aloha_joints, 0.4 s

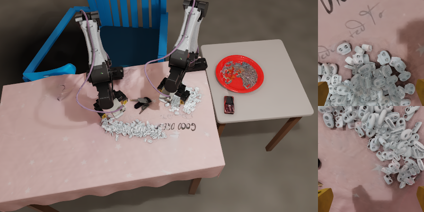R joints 7 87 56 -53 -5 -24, 267 -185 152, 9 10 -99, 51 -86 -4, 93. L joints -27 83 51 -49 3 11, 235 100 148, 12 -13 -98, -61 -79 3, 94. Camera 933 -42 1239, -52 6 -85, 13 99 -1
[-0.469, 1.452, 0.897, -0.848, 0.056, 0.185, 0.99, 0.116, 1.516, 0.972, -0.923, -0.089, -0.416, 0.99]

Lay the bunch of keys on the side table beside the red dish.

[-0.735, 1.504, 0.961, -0.800, -0.012, -0.026, 0.99, 0.023, 1.471, 1.016, -0.895, -0.031, -0.107, 0.99]
